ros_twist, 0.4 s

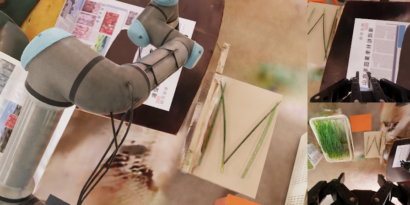R 380 -329 598, 47 4 -88, -2 100 3, 88. L 710 271 79, -7 -12 -99, -31 95 -9, 22. Camera 163 53 1363, 25 13 -96, 46 -89 0

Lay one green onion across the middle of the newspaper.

right_twist: {linear: {x: 0.000, y: 0.000, z: 0.000}, angular: {x: 0.00, y: 0.00, z: 0.00}}
right_gripper: {position: 0.088}
left_twist: {linear: {x: -0.094, y: -0.305, z: -0.029}, angular: {x: 0.14, y: -0.05, z: 0.12}}
left_gripper: {position: 0.022}
